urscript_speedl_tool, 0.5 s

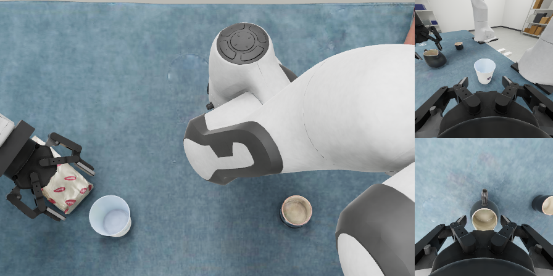R 46 938 345, 0 100 0, 50 0 -87, 85. L -232 915 211, 74 53 -42, -49 -1 -87, 85. Camera 1006, 0 94 33, 100 0 0

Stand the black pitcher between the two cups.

speedl(in_tool([0.000, 0.000, -0.004, 0.00, 0.00, 0.00]), a=5) # right
rq_move(121) # right
speedl(in_tool([-0.004, 0.000, 0.002, 0.00, 0.00, 0.00]), a=5) # left
rq_move(1) # left
